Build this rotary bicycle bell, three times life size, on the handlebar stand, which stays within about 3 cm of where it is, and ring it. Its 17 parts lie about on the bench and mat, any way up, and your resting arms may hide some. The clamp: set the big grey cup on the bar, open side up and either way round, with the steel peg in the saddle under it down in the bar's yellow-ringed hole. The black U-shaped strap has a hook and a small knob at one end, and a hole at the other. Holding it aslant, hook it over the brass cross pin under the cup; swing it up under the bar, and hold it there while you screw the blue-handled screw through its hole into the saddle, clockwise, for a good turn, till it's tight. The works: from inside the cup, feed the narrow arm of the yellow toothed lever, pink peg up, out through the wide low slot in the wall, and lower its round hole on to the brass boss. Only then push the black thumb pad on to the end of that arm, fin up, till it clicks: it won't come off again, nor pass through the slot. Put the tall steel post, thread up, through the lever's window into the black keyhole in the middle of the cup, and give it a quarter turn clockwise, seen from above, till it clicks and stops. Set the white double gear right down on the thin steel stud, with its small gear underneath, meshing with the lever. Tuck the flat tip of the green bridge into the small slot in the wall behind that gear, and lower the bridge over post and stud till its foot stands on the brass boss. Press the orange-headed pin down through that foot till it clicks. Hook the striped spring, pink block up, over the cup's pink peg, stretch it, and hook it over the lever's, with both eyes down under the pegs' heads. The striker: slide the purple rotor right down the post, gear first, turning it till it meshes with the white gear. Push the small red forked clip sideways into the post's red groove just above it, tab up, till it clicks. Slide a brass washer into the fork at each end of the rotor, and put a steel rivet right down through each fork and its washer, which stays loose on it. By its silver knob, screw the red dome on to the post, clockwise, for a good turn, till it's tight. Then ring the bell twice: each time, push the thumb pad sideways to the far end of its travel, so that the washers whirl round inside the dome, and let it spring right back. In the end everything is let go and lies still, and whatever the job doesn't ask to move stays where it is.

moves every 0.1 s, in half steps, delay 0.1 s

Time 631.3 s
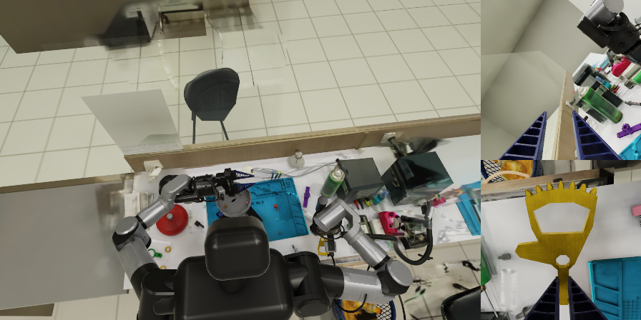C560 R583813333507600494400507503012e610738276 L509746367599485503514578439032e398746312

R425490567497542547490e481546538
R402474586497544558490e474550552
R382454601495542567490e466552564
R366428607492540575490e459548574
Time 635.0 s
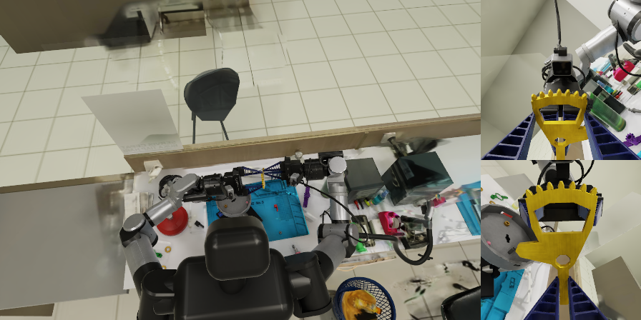C560 R517756380401515497486423562012e585755315 L517745367599483502514577438057e403747315

L498500499500500500460
L500500500500500500460
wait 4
R500500500500500500514
R500500500500500500514
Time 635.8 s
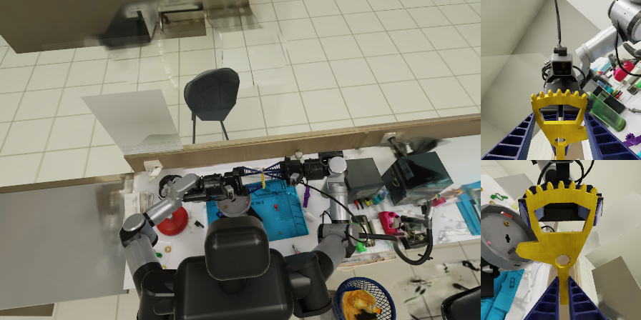C560 R517756380401515497486423562018e585755315 L517745367599483502514577438057e403747315

R500500500500500500511
hold
hold
hold
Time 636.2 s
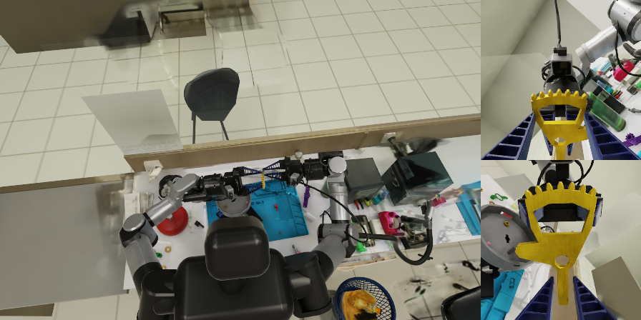C560 R518755380401515497486423562024e587752315 L517745367599483502514577438057e403747315

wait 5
R522498500e511484502
R572488501e536454500
R614474503502502501500e552430499
R601472508502506501500e543440498
R547488506e518472498
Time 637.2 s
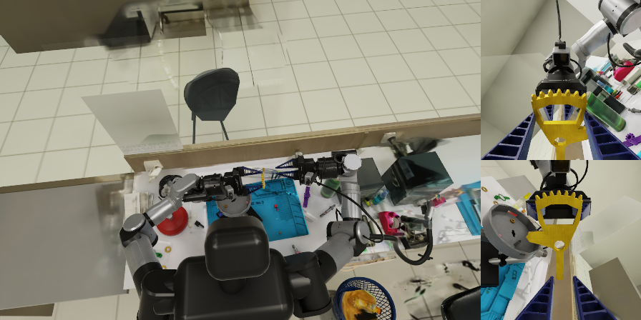C560 R535750381401514499488421561024e592746315 L517745367599483502514577438057e403747315

R510500500
R501502498
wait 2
R498508496502498494500e502496501
R490526483509488480500e506486502
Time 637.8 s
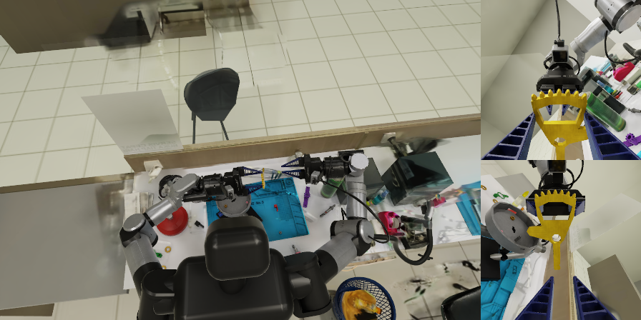C560 R536751381401515498487422561024e594742315 L517745367599483502514577438057e403747315

R484548467519476462500e509474504
R488570450527464446500e514462505
R504590437532454435500e518454502
R531604427532444428500e519446501
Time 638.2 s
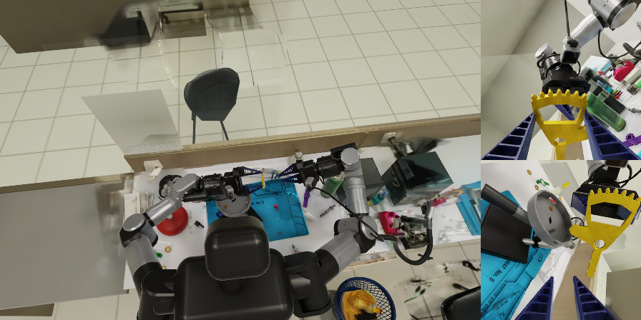C560 R536768370420557480439427532024e596734315 L517745367599483502514577438057e403747315

R561606421530436424500e519442496
R594600419526430423500e520438492
R617584420520428429500e521440487
R632566423512428436500e520442482
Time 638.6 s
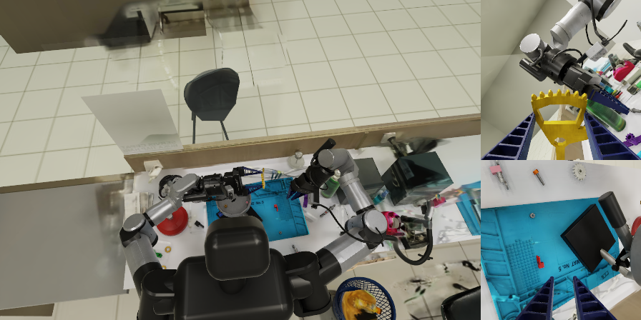C560 R554786356469589468408463488024e600724314 L517745367599483502514577438057e403747315

R633544429505434443500e516448480
R624526435499442451500e515454479
R603514445494452462500e511462481
R577506458492464473500e507472486
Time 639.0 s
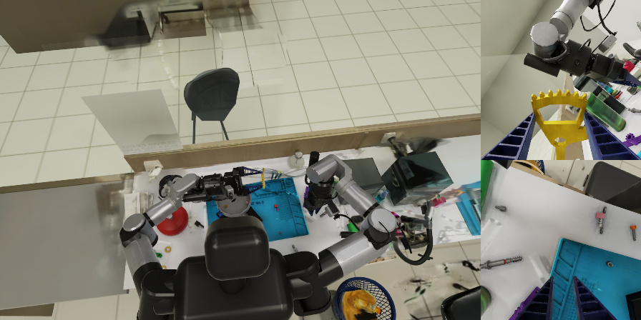C560 R579793343516593466415496448024e603715310 L517745367599483502514577438057e403747315

R546500476496480485500e504484491
R517500490499492494500e503494495
R505500496
hold
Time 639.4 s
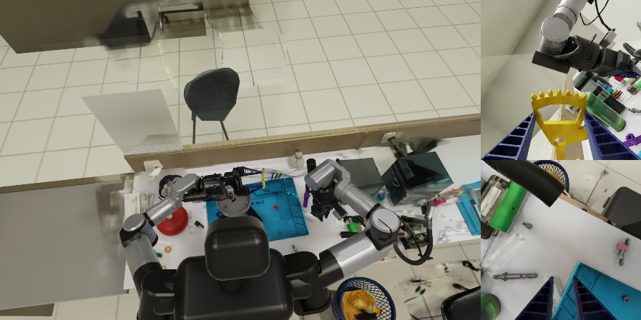C560 R585793341525591466420500440024e604712309 L517745367599483502514577438057e402746315

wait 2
L500502486489492509490
L503502471479482517490
L506500453476482520490
L509500448476484520490
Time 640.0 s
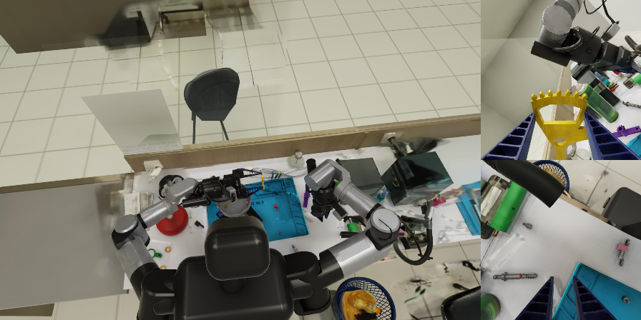C560 R585793340526591466420500440024e604712308 L517746363599497517515569429057e394738313

L506498456478484519490
L505498457476484520490
L499500463476484520490
L495498465478484521490
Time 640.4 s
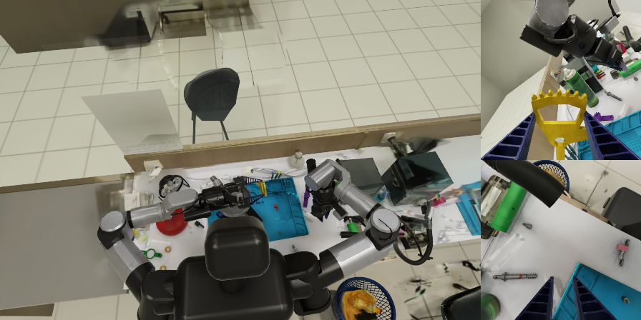C560 R585793340526591466420500440024e604712308 L517746357594515529516557419057e390722312

L486502474476484520490
L480498479478484521490
L474500489477482523490
L471500492478482521490
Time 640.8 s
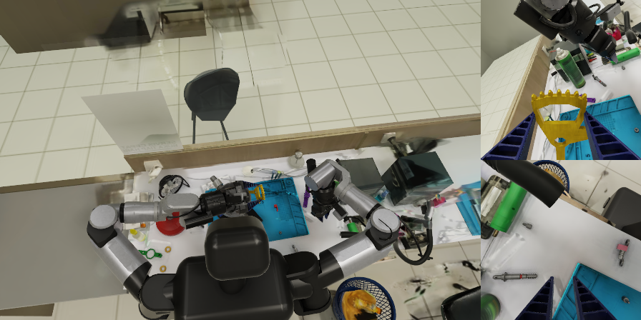C560 R585793340526591466420500440024e604712308 L513747354587533536519545413057e391704311

L470504501478482521490
L469508506478482521490
L471508514480480523490
L473510518480480523490
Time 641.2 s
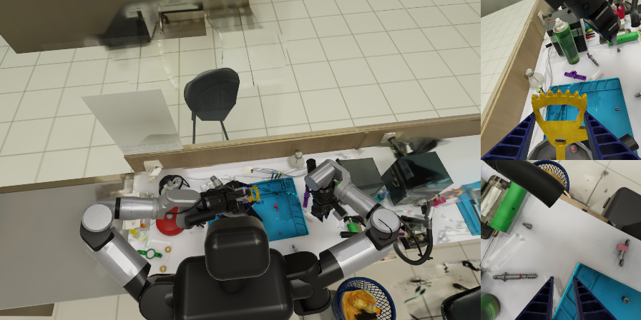C560 R585793340526591466420500440024e604712308 L506750355573555540528530409057e397684308

L479514517478482521490e542452492
L478516521479482520490e527484506
L481520521476480520490
L484518523476480520490
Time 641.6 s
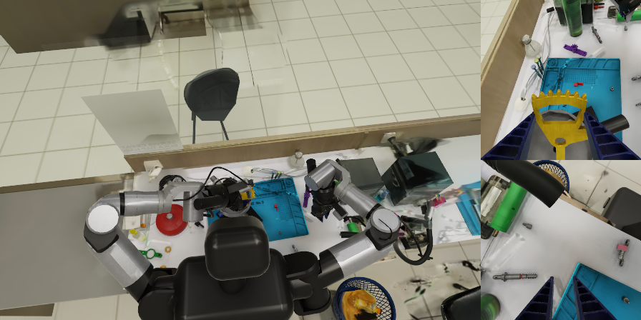C560 R585793340526591466420500440024e604712308 L501755358558572538537518409057e405678309

L487516525478480519490e530516530
L486520527478480519490e529528539
L487524523475480519490
L489522524476480520490
